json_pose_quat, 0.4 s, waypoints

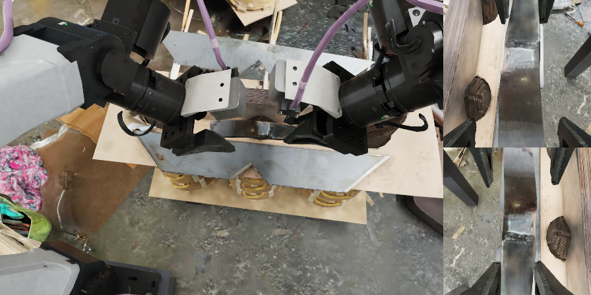R 247 -46 162, -3 63 -77, 100 4 -1, 24. L 248 47 143, 5 -72 -69, -100 -6 0, 57. Camera 50 -5 559, 37 13 -92, 15 -99 -8
{"right": {"position": [0.247, -0.046, 0.162], "rotation": [0.245, -0.654, -0.678, -0.230], "gripper": 0.024}, "left": {"position": [0.248, 0.047, 0.143], "rotation": [0.269, 0.670, -0.630, 0.286], "gripper": 0.057}}

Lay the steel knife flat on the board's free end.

{"right": {"position": [0.247, -0.047, 0.161], "rotation": [0.247, -0.653, -0.678, -0.230], "gripper": 0.000}, "left": {"position": [0.244, 0.046, 0.144], "rotation": [0.276, 0.669, -0.629, 0.283], "gripper": 0.056}}
